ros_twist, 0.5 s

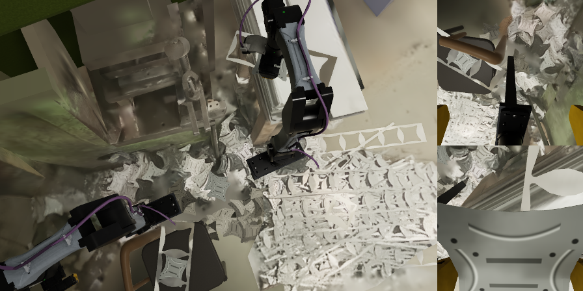R 287 -335 887, 4 -9 -100, 78 -62 9, 83. L -30 489 870, 0 -1 -100, 99 12 0, 93. Camera -72 17 1759, 19 -8 -98, -41 -91 0

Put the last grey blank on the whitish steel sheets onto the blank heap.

right_twist: {linear: {x: -0.054, y: 0.097, z: 0.032}, angular: {x: 0.07, y: -0.06, z: 0.15}}
right_gripper: {position: 0.065}
left_twist: {linear: {x: 0.000, y: 0.000, z: 0.000}, angular: {x: 0.00, y: 0.00, z: 0.00}}
left_gripper: {position: 0.093}
